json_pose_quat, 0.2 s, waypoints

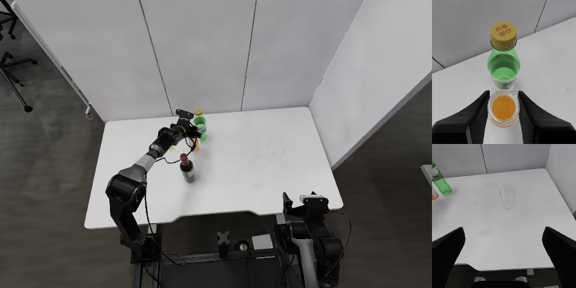R 103 -303 249, 86 3 -51, -2 -100 -9, 99. L 464 89 203, 63 -31 -71, -44 -90 0, 34. Camera -136 -6 1068, 51 -1 -86, -6 -100 -3
{"right": {"position": [0.103, -0.303, 0.249], "rotation": [0.034, -0.867, 0.033, -0.496], "gripper": 0.099}, "left": {"position": [0.464, 0.089, 0.203], "rotation": [0.086, 0.902, -0.208, 0.369], "gripper": 0.034}}

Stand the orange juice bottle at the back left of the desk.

{"left": {"position": [0.467, 0.088, 0.210], "rotation": [0.088, 0.896, -0.209, 0.383], "gripper": 0.031}}
